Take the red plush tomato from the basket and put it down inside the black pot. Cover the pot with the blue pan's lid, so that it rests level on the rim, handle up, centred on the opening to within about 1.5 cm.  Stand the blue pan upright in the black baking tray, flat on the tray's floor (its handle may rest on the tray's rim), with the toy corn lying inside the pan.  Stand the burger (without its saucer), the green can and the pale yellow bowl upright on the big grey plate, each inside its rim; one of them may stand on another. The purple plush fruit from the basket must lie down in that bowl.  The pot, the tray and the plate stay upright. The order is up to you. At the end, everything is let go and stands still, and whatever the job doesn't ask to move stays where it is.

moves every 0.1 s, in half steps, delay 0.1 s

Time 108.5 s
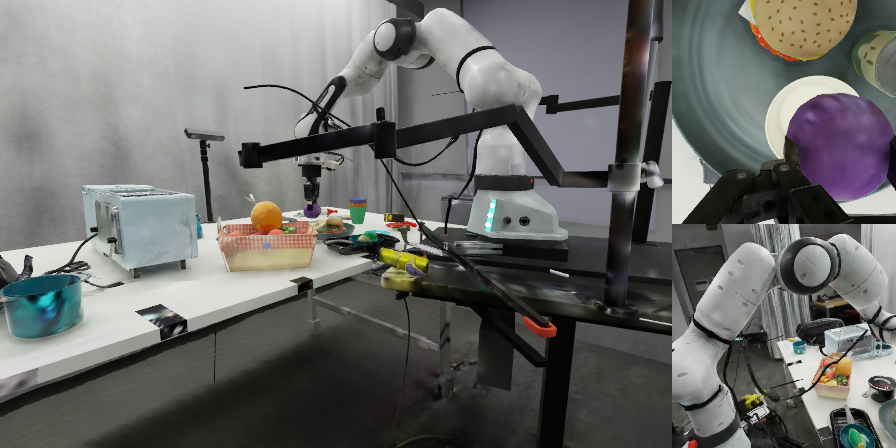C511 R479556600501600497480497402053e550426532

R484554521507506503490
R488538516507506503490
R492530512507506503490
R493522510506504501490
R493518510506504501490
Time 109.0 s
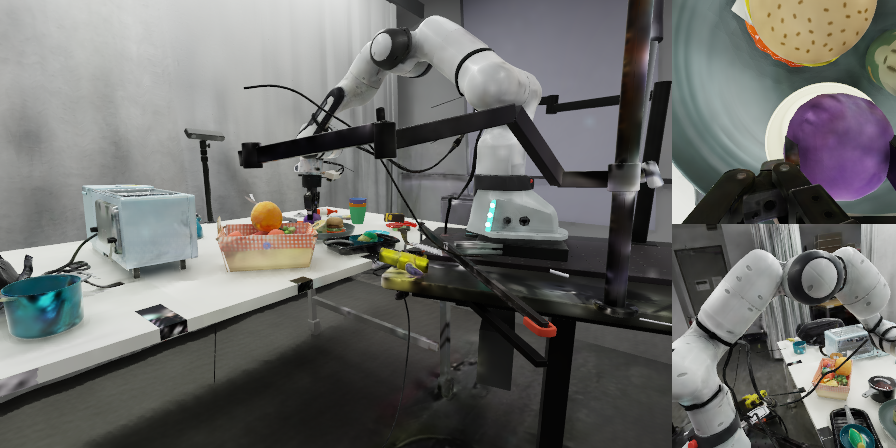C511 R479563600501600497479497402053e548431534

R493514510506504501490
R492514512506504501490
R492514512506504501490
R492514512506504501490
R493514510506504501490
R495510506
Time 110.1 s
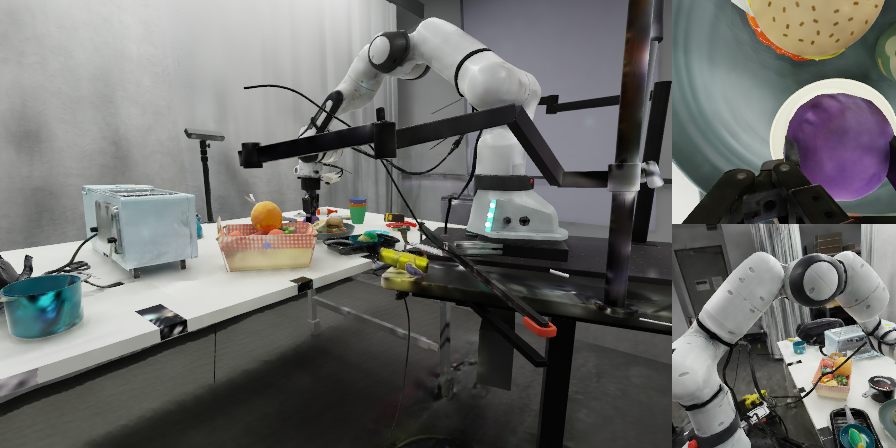C511 R477565602500600500477500403053e547433533

hold
hold
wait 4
R505506498
R505512498
R505512498498500499527
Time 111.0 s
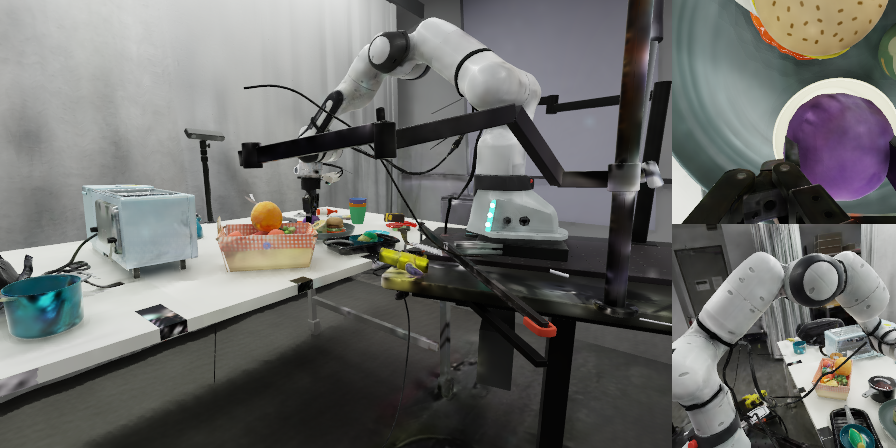C511 R477565602500600500477500403053e547433533

R503510497498500499527
R502506501500500500527
R502502501499500502521
R501500503499500502512
hold
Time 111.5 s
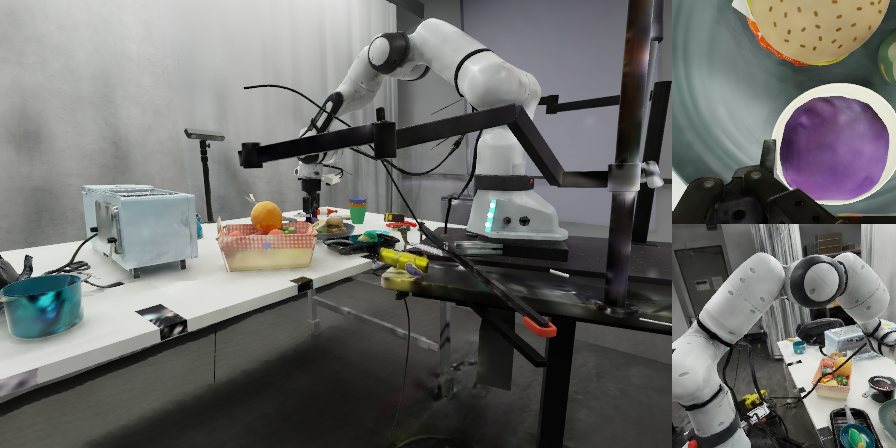C511 R478567601501600500477500403078e547434534

hold
hold
hold
R496500498
R495500497
R496500498
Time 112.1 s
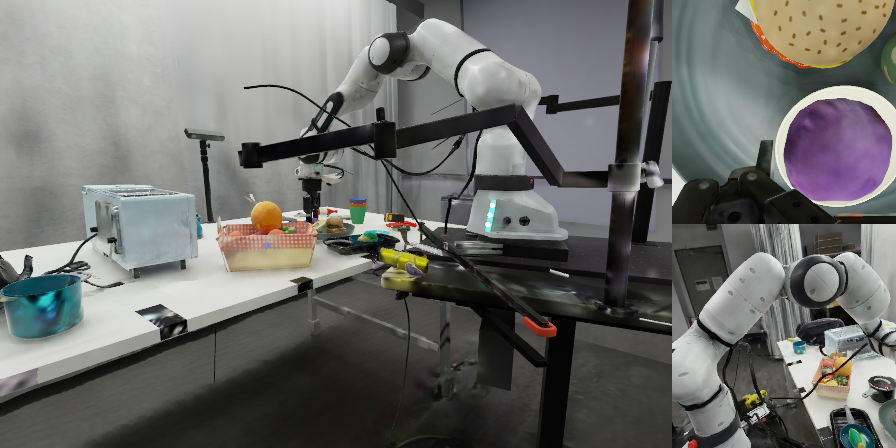C511 R478567602500600500477500403080e547434534

hold
R497470501
R497440501
R498396499
R503362495
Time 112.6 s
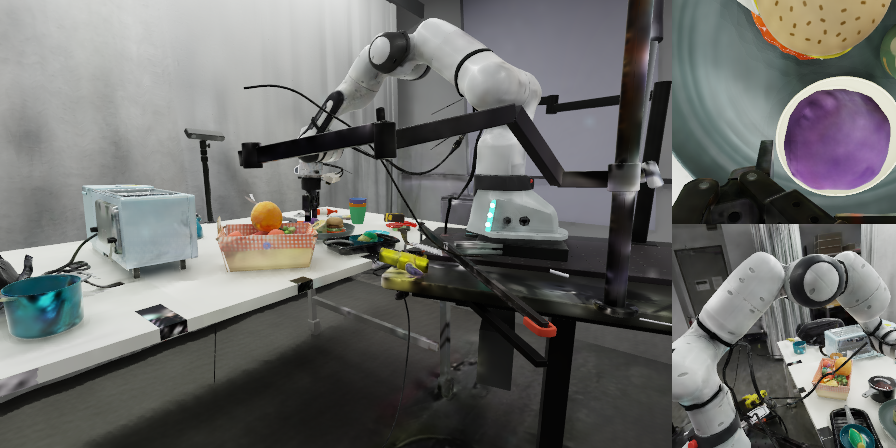C511 R477564603499600501477500403080e548432534

R510342487
R517338482495500496500
R522364477495500496500
R525392474495500496500
R526436472495500496500
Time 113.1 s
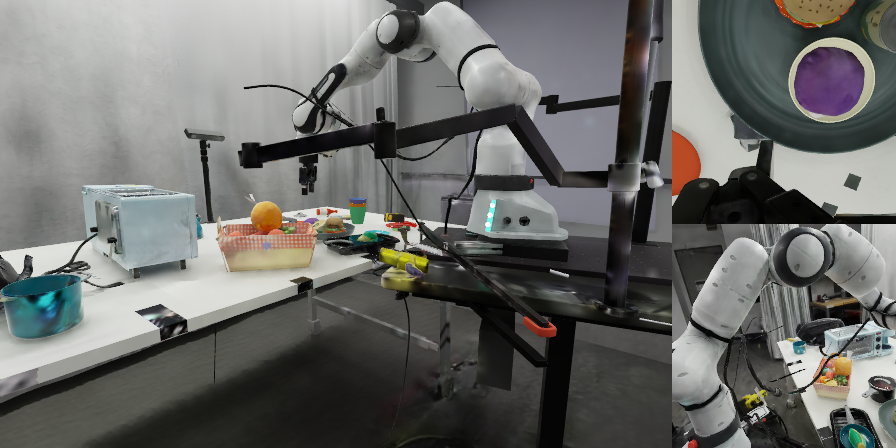C511 R475539605498600502477501403080e552421529

R523470473495500496500
R523490475494500495500
R519498478494500495500
R518496480495500496500
R515494483
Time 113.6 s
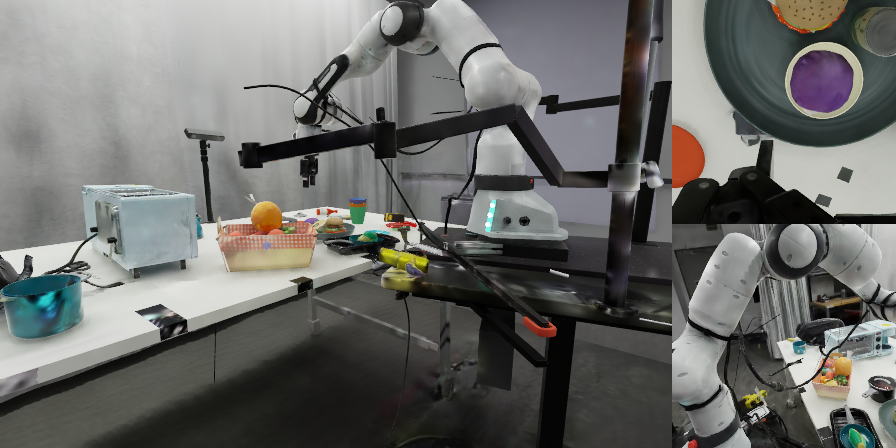C511 R476534604499600501477501403080e554417527

R512492484
R510490487
R506490492
R503494495
hold
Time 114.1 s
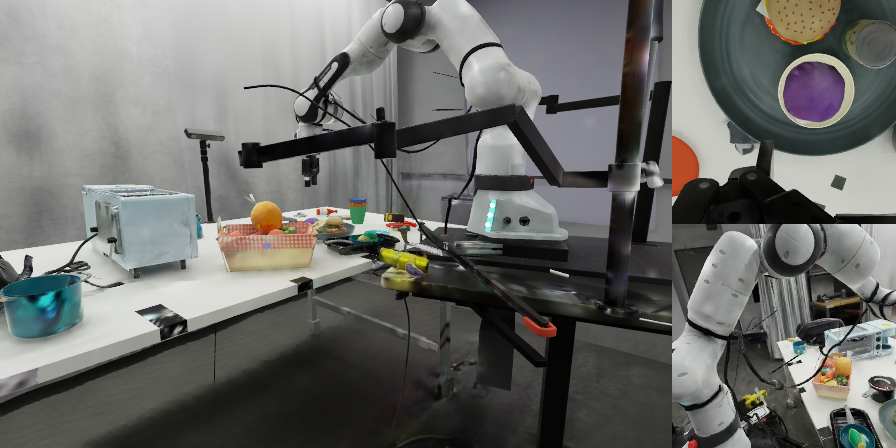C511 R478533602500600500477500403080e555416527

hold
R497504501
R497504503
R497502503
R497502503
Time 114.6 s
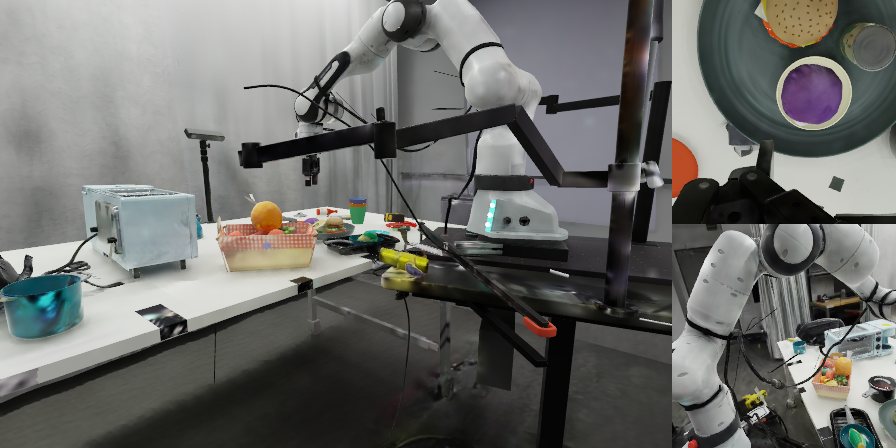C511 R478532601500600500477500403080e555415526

R497502503
R497502503
R497502503
R497502503
R497502503
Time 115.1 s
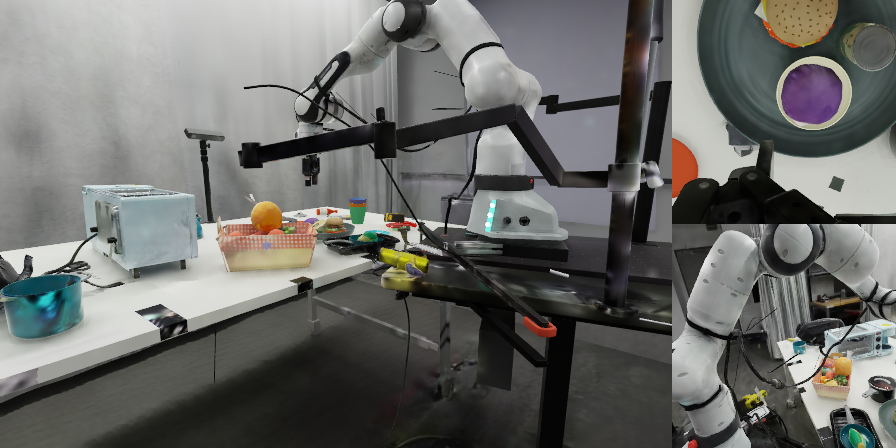C511 R478532601500600500477500403080e555415526

R497502503
R497502503
R497502503
R497502503
R497502503
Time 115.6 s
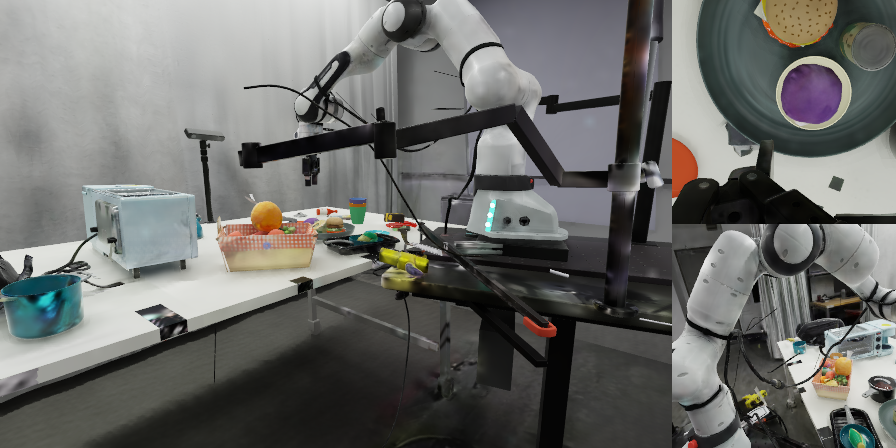C511 R478532601500600500477500403080e555415526

R497502503
R496502505
R497502505
R497502505
done
